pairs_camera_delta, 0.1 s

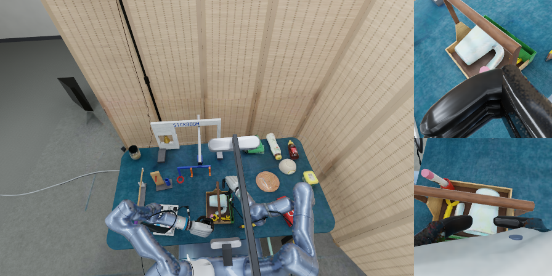R 98 298 1111, -55 60 58, -18 -76 62, 25, tips -6 96 115, -22 115 143, -25 79 89, -39 79 74, -58 82 68. L 9 441 1057, 32 -5 95, 79 56 -24, 36, tips 4 93 124, 24 123 145, 24 77 86, 39 75 74, 56 75 66. Camera 1249, -3 -62 -79

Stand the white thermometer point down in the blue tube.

R: position x=+1 y=+3 z=+0 rotation rx=+0.8 ry=+0.0 rz=-1.2 grip=+7 thumb thumb_x=+0 thumb_y=+0 thumb_z=+0 index index_x=+0 index_y=+0 index_z=+0 | L: position x=+1 y=+0 z=+0 rotation rx=+0.0 ry=+0.2 rz=+0.1 grip=-3 thumb thumb_x=+0 thumb_y=+0 thumb_z=+0 index index_x=+0 index_y=+1 index_z=+0
